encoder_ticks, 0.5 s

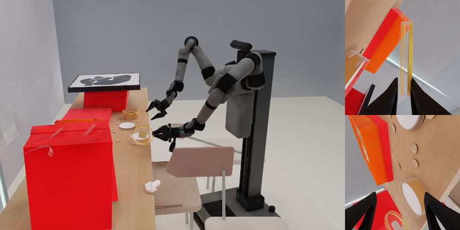R joints 23 150 24 -149 -120 -13 -41, 473 -219 102, 87 11 -47, -48 12 -87, 58. L joints -77 23 -119 -85 -133 10 -68, 526 48 90, 97 -24 -3, 17 58 80, 15. Camera 992 1643 804, -32 -88 -34, -94 34 0
2310,3760,2320,349,684,1901,1587,58,1174,2304,690,1077,537,2159,1274,15

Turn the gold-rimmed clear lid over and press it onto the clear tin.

2310,3760,2320,349,684,1901,1587,60,1080,2138,656,1070,635,1929,1263,9
